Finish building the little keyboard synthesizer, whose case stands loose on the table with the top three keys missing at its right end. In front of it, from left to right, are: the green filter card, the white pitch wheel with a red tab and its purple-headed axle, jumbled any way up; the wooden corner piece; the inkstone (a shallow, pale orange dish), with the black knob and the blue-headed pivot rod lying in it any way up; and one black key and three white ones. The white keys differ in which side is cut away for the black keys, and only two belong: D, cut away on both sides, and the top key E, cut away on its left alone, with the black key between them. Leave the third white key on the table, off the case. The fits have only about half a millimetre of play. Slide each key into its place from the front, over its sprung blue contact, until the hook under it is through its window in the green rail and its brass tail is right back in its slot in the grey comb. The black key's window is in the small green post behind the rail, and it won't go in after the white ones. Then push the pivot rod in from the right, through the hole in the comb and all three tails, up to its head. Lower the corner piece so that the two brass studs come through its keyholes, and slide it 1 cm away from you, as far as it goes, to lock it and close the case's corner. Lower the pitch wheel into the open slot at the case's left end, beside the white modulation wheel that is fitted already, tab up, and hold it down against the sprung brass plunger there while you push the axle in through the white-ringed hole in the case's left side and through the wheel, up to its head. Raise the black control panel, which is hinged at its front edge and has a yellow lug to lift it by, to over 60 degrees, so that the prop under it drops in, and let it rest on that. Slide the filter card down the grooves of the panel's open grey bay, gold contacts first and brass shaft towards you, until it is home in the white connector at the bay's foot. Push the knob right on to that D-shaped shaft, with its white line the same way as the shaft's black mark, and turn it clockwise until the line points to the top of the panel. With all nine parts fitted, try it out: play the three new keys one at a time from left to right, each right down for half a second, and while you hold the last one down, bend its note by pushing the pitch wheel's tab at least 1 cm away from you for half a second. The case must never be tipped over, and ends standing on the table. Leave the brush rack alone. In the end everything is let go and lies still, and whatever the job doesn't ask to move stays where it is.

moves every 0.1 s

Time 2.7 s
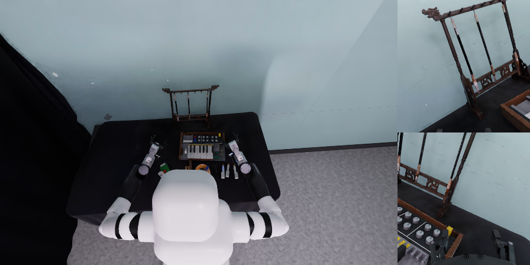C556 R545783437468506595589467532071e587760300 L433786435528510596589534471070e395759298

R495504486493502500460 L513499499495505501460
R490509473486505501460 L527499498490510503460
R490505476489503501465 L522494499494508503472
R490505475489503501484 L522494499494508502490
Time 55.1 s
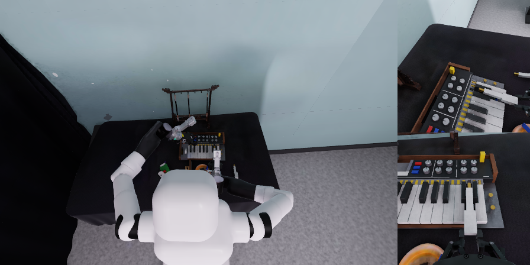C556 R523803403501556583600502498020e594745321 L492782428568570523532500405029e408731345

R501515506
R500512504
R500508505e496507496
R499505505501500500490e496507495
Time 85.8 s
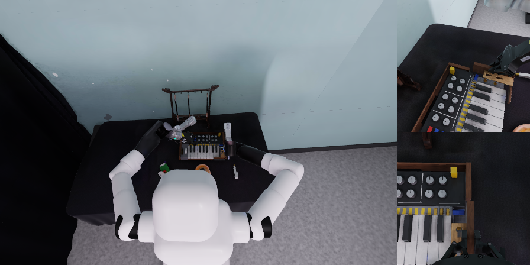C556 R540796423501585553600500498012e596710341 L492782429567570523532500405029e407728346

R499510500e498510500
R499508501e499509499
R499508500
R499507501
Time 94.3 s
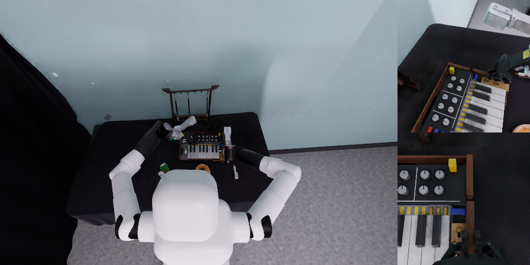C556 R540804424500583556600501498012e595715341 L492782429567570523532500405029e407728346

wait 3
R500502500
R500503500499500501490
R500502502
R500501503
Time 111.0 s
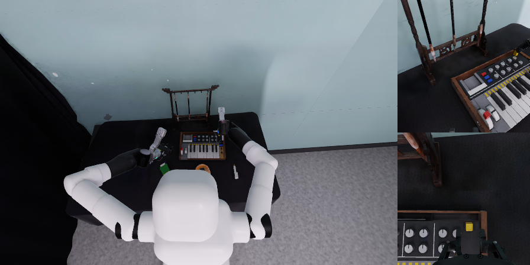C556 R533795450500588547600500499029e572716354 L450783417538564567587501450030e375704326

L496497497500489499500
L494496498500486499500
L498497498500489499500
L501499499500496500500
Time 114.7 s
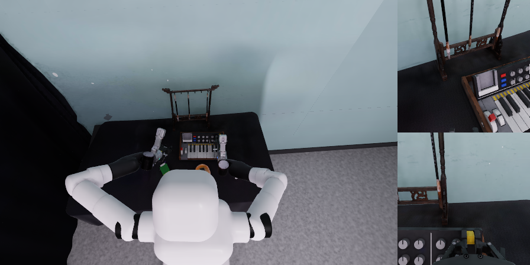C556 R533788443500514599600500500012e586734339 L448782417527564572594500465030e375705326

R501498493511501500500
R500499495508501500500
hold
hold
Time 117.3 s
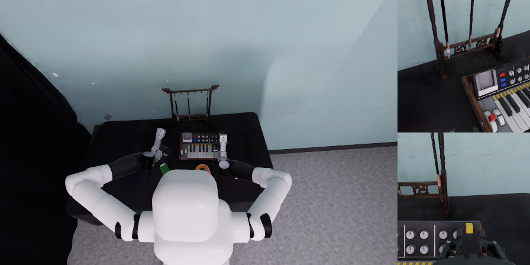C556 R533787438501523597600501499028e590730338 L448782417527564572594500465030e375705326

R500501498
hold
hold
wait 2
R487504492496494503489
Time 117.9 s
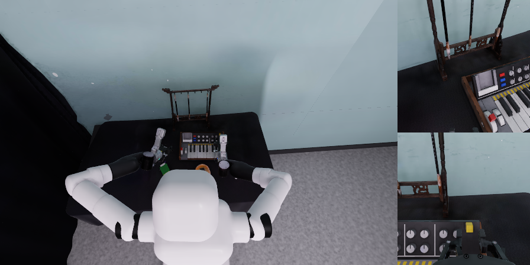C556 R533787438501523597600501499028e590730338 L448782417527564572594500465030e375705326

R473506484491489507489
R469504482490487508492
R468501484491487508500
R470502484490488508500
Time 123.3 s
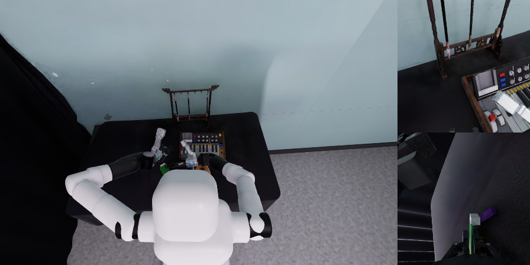C556 R444807394405531497527588540006e550743346 L448782417527564572594500465030e375705326

R501501500500500500492
hold
hold
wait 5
R500496500
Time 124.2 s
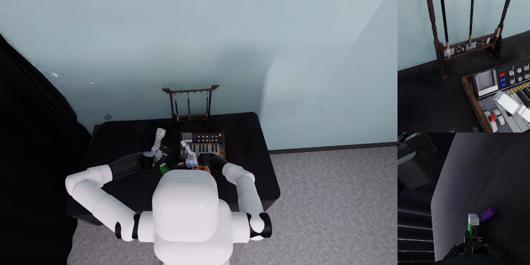C556 R444807394405531497527588540003e551742346 L448782417527564572594500465030e375705326

R500490500
R507477500502498499498
R512464500504496498498
R510468502503497499498
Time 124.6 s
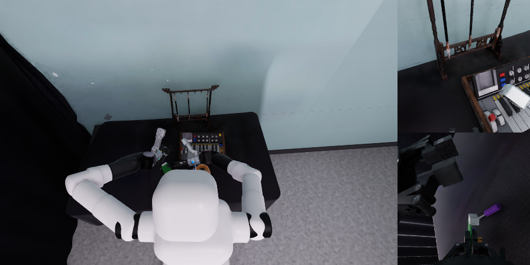C556 R448800393406535495530586542003e560738348 L448782417527564572594500465030e375705326

R515474501505496498498
R523477497507493495498
R529475500508493494498
R529474500508492495498
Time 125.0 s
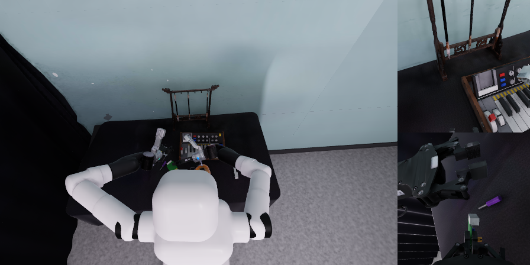C556 R458793392410543491532579552003e570730349 L448782417527564572594500465030e375705326

R529475498507492495498
R529474499507492495498e523480499
R516482499524485501498e514487499
R501488501539478508498
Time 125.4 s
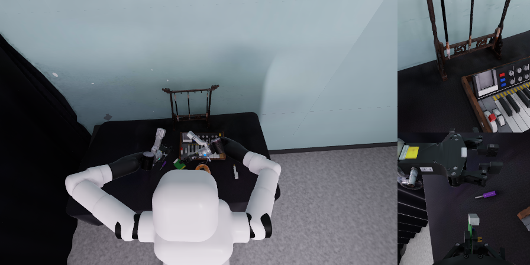C556 R468787392414549488523559577003e577724349 L448782417527564572594500465030e375705326

R496493496542475508498
R497494498542475508498
R497494498542474509498
R498496498542475508498
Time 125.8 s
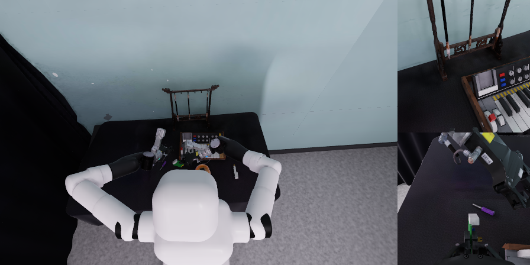C556 R468787392414549487485499599003e577721350 L448782417527564572594500465030e375705326

R498496498542476508498e500502500
R497495499542475508498e500503499
R496494499541476509498
R496494500542476509498
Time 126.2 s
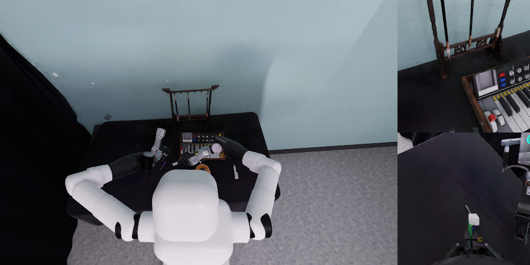C556 R468787392414549487458446573003e577722350 L448782417527564572594500465030e375705326

R510488497526482503498 L506497493497505499518
R523479496510489497498 L513493485495510498518
R522480500506493497498 L510491489496508498512
R522480500505493497498 L510491489496509499500
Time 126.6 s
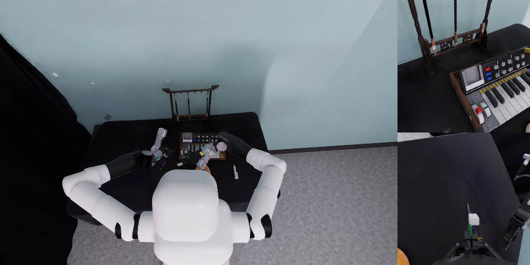C556 R475782391417553484446431548003e581717350 L452781412535567565590496456047e374703324

R526480497505491495498 L512491486494511499500
R521480500505493496498 L509491489496508499500
R521480499506493496498 L510490490497508498500
R526479496506491496498 L514490485495511498500
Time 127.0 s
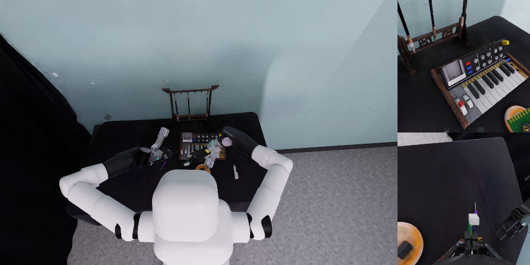C556 R485776389423560478436432537003e586710348 L457778406545571554582490444048e373701323

R521481499505493497498 L510491490496509499500
R508489500503497499498 L510490490496510498500
R500494498 L514489484495513497500
R498496498 L509491491508523507500
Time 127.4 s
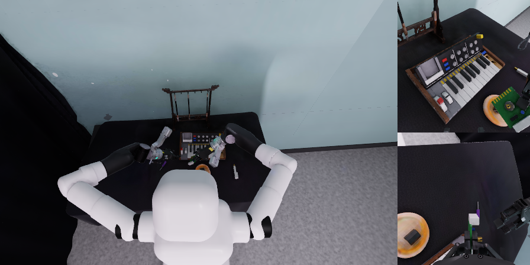C556 R491773389427564477432433530003e588707347 L463775399555573539571483432048e373699323

R498496499e499504500 L502496500522532516500
R498496499e499505500 L500499501526534519500
R497497499 L500499500526535519500e500497500
R498498500 L501499498525535518500e500498500
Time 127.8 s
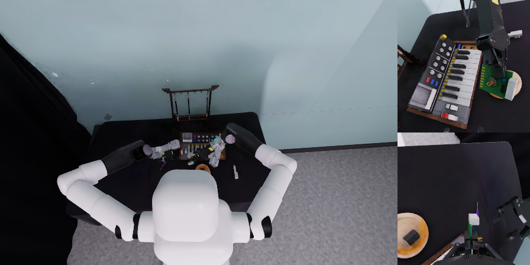C556 R491772389426563477432433530003e588708347 L463774399555574538526528408048e373696324

R499498500 L501499499525534518500
L500500498525535519500
L501499499525535518500
L500500500525535518500
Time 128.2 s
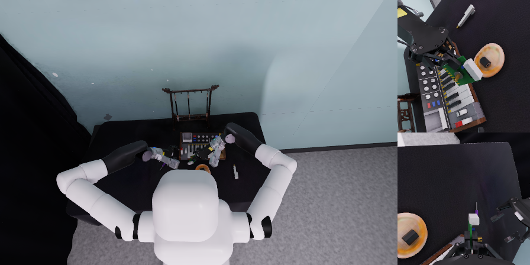C556 R490772389426563477432432530003e588708347 L463774399556574538468561428048e374693324

L499500500526535519500
L499499500526534518500e500499500
L500500499526534518500e500500500
L508496491512525507500
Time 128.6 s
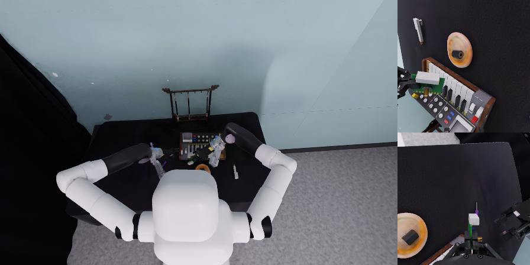C556 R490772389426563476432432530003e588708347 L464774398557574537425565488048e375692325

L515492481497517499500
L516488483494514496500
L518487483495514496500
L516488485495513496500
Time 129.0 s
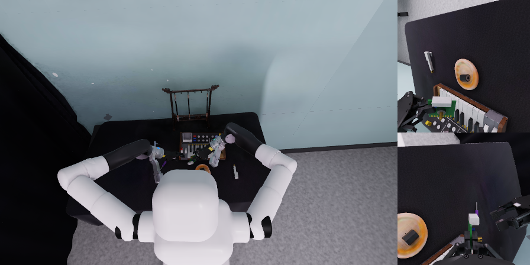C556 R490772389426563476432432530003e588708347 L470770390566573517426567499048e376690327

L514489487496511496500
L510492491497508497500
L506495495499505498500
L505496496499504498500
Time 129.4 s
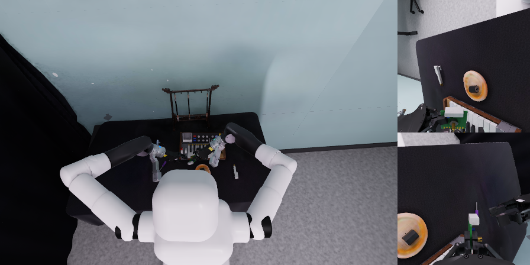C556 R490772389426563476432432530003e588708347 L474767386570571507429570504048e378690329

L505497494498505499500
L506497495498504499500
L506496495499504498500e501504502
L505496495499504498500e501505502
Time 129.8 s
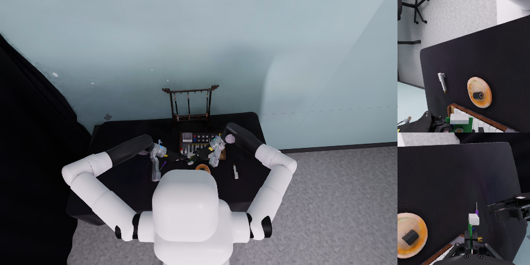C556 R490772389426563476432432530003e588708347 L476766383572570500431572507048e379690331

Re499506500 L504497495498503498500
Re499506500 L505497495498503499500
L503498497
L501498500
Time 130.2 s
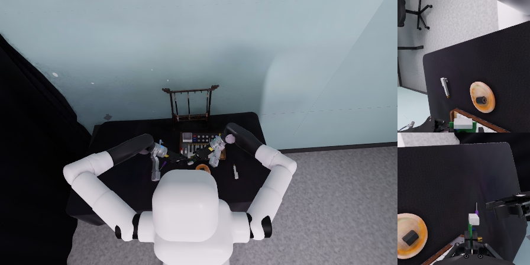C556 R490772388426563476433432530003e589709347 L477766381572569496432572508048e380690332

hold
hold
hold
hold
hold
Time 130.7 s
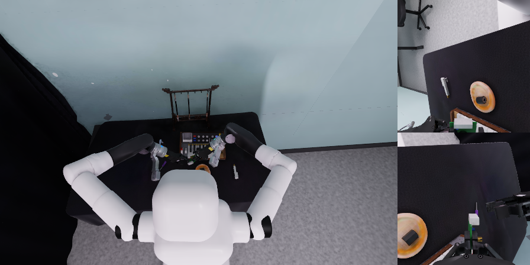C556 R490772389426563476432432530003e589709347 L477765382573569496432573508048e380691332

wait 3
L505505501501501499500
L509508501
L509511500
L508509500
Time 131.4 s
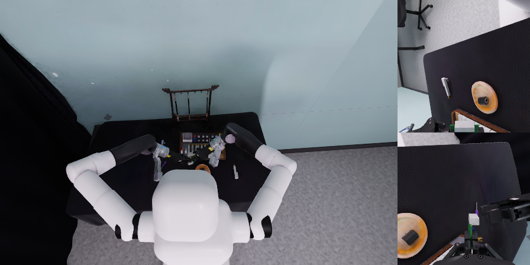C556 R490772389426563476432432530003e589709347 L480768382573568496432573509048e381692334

L505506500
L504505499
L504505500
L505506499501501500500
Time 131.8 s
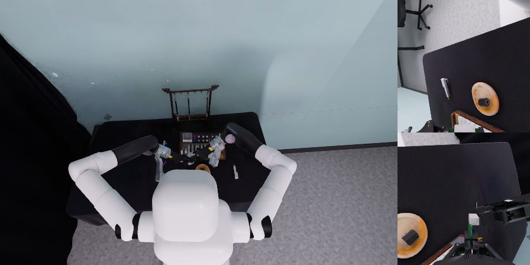C556 R490772389426563476432432530003e589709347 L482769382573568496432573509048e382692335

L506507500
L504506499
L502503499
hold
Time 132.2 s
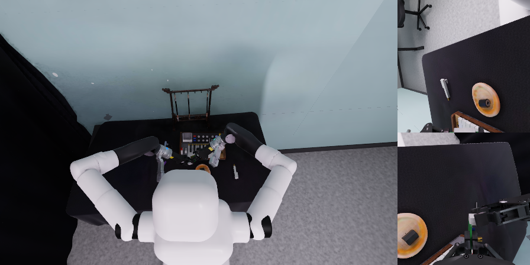C556 R490772389426563476432432530003e589709347 L484771382573568496433573510048e383693336

L500501500500500500460
L500501500500500500460
L501501499500500500464
L501501499500500500465
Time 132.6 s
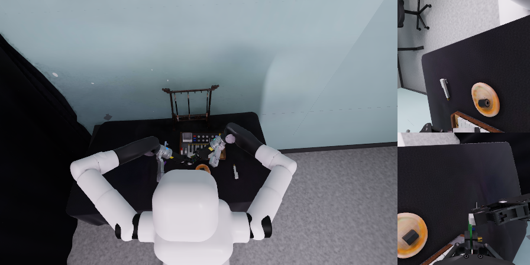C556 R491772389426563477432432530003e589709347 L484771382573568496432573510035e383693336

L501500499500500500465
L500500499
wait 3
R499500500499500500514
R499500500499500500513
R500500500500499500510
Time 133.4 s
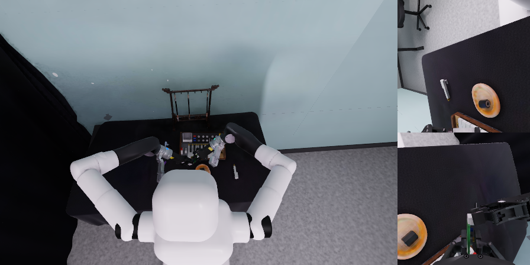C556 R490772388426563476433433530014e588709347 L484771381573568496432573510035e383693336

hold
hold
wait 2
R511490504
R522481508
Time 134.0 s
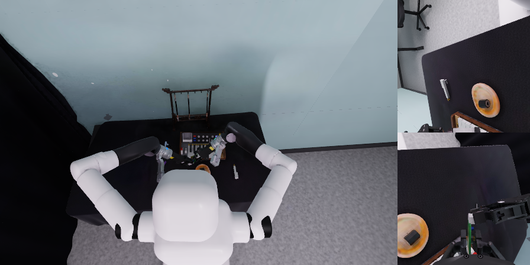C556 R493769389427563475432433529015e589708346 L484771382573568496432573510035e383693336

R517486509
R508499515502507501515 L499500516501495504490
R505507521503511502515 L497499531503490508490
R505507519502510503510 L498498530504491507490
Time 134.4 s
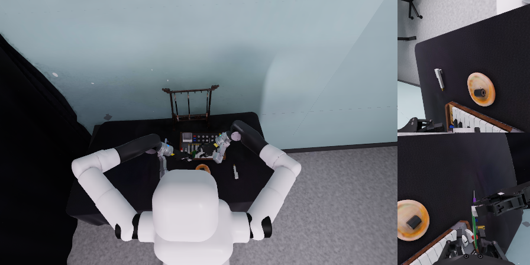C556 R497769396424563484436431534028e592708344 L483771389569573504427568506035e385691338

R502509519502510503500 L498499529504491507490
R501513523503513503500 L497500534504489509490
R501512519502511503500 L498498529503491507490
R501512517502510504500 L498498528503491507490
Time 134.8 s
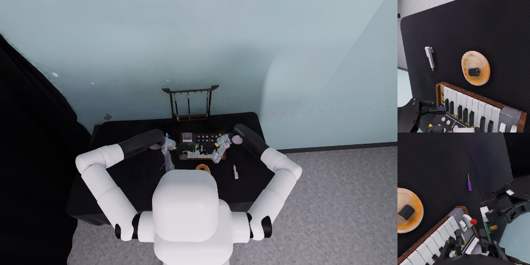C556 R497773404420560499445427540029e594712342 L482771402559579517420560497035e390688341

R500513523503512504500 L497499534504489508490
R502513519502511503500 L499498529504491507490e512501509
R501506508486516503500e502510496 L499497529504491507490e512502510
R501501501470522504500e502507496 L499499533504489507490
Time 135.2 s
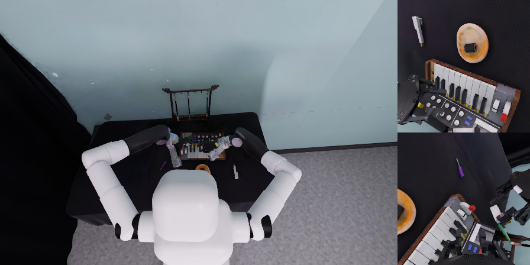C556 R498776411418557510457428554029e594715341 L480770413548583529416552490035e394688344

R500500499473518503500 L500499528504491506490
R500501500469521503500 L501500512493480496490
R499500500460528504500 L501500502484466486490
R500500498458529504500 L500501500481461483490
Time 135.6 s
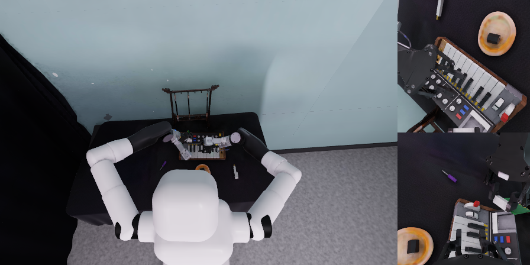C556 R498776411418557511494473596029e594717340 L481769421542584535432555451035e397690347

R500500498457529504500 L500502498481462483490
R500500499457530504500 L501502498481462484490
R500500500457530504500 L501502498480462484490
R500501499457529504500e497518496 L502501498481462483490e496527498
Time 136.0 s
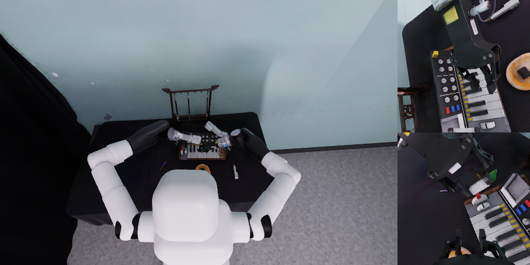C556 R498776410419558510537538585029e594719340 L480769421541584535487544411035e396697346

R500501500458530504500e496522495 L500501499481461483490e496531497
R499508512478523507500 L502502497480461482490
R500516524498516507500 L502502498481462483490
R501521529503516506500 L501502498481462483490
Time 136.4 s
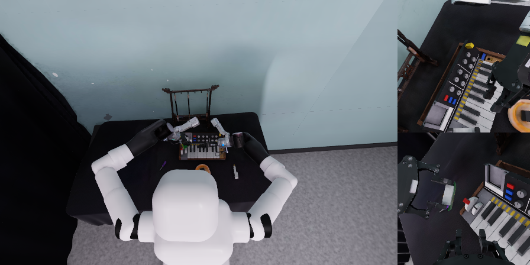C556 R498780418418553522554561558029e593727337 L480769421541584536549514414035e396711345

R501521528503516506500 L503502497480462482490
R501520528503515507500 L504503497480462481490
R501520528503515507500 L504503496479460480490
R500513516501509504500 L500503511488467489490
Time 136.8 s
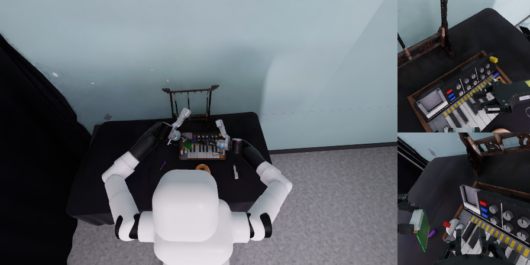C556 R499787429420544542560563549029e590734336 L480769422541583538582485445036e400726343

R499506503 L497503526495473498490
L498502522499485502490e508481513
L502498523503492503490e506475514
L493497533506490508490
